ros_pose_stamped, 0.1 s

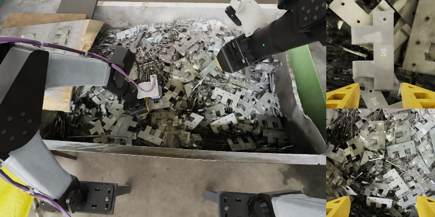R 355 -151 306, 40 28 -87, 57 -82 0, 65. L 313 94 75, 5 -43 -90, -98 -18 3, 40. Camera 53 -3 661, 38 5 -92, 7 -100 -3
right_pose: {position: {x: 0.3552, y: -0.1510, z: 0.3059}, orientation: {x: -0.924, y: -0.288, z: -0.240, w: 0.077}}
right_gripper: {position: 0.0649}
left_pose: {position: {x: 0.3127, y: 0.0939, z: 0.0746}, orientation: {x: 0.751, y: -0.622, z: 0.158, w: 0.154}}
left_gripper: {position: 0.0396}

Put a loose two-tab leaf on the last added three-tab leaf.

right_pose: {position: {x: 0.3553, y: -0.1510, z: 0.3062}, orientation: {x: -0.924, y: -0.288, z: -0.241, w: 0.077}}
right_gripper: {position: 0.0659}
left_pose: {position: {x: 0.3082, y: 0.0959, z: 0.0613}, orientation: {x: 0.755, y: -0.620, z: 0.140, w: 0.160}}
left_gripper: {position: 0.0392}
